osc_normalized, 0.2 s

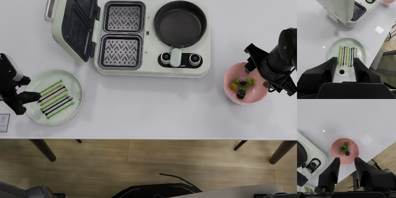R 325 -266 130, 13 2 -99, -73 -67 -11, 39. L 309 355 105, 30 -50 -81, -82 -57 4, 39. Camera 2 -4 857, 34 4 -94, 0 -100 -4

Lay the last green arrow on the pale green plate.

[-0.001, -0.003, 0.002, 0.000, 0.000, 0.000, 0.03, 0.000, 0.000, 0.000, 0.000, 0.000, 0.000, 0.04]
